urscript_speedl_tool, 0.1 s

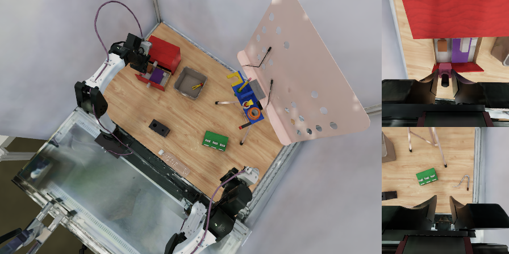R 196 801 -82, 43 67 60, 81 0 -59, 34. L -261 965 483, 19 93 32, 89 -2 -46, 32. Camera 1087, 1 99 15, 100 -1 0

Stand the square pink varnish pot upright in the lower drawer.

speedl(in_tool([0.000, 0.000, 0.000, 0.00, 0.00, 0.00]), a=5) # right
rq_move(160) # right
speedl(in_tool([-0.006, -0.003, 0.024, -0.01, 0.05, 0.02]), a=5) # left
rq_move(255) # left
